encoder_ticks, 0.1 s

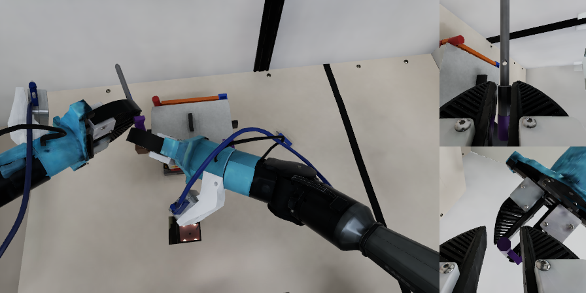R joints 34 90 -54 -53 -31 -66, 345 72 250, 51 84 -18, -20 32 92, 33. L joints -7 82 -59 -80 42 20, 389 91 260, 60 -72 -35, 2 -42 91, 12. Camera 119 -21 686, 41 -5 -91, -13 -99 0
2432,3075,1432,1447,1695,1293,33,1973,2984,1381,1137,2526,2279,12

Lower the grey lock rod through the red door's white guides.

2433,3076,1428,1459,1704,1288,31,1973,2984,1381,1137,2526,2279,0
